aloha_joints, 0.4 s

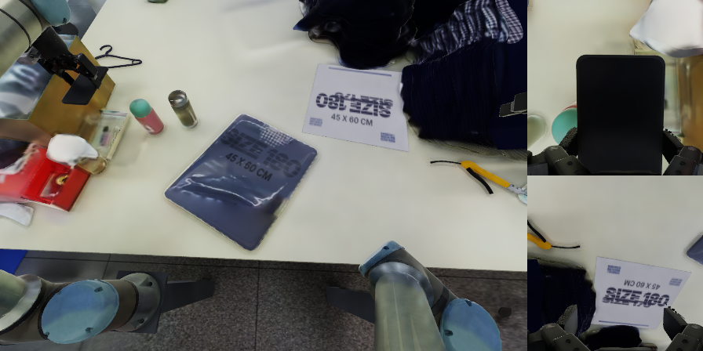R joints 44 -126 110 -95 -70 -41, 377 -468 431, 48 0 -88, 1 100 1, 88. L joints 96 -70 75 -96 -91 11, 618 604 266, 0 -1 -100, 7 100 -1, 83. Camera 82 -6 751, 43 4 -90, 4 -100 -3
[1.683, -1.215, 1.314, -1.675, -1.586, 0.194, 0.95, 0.761, -2.206, 1.914, -1.655, -1.219, -0.717, 1.00]

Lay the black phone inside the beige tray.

[1.689, -1.160, 1.388, -1.819, -1.505, 0.184, 0.49, 0.761, -2.206, 1.914, -1.655, -1.219, -0.717, 1.00]
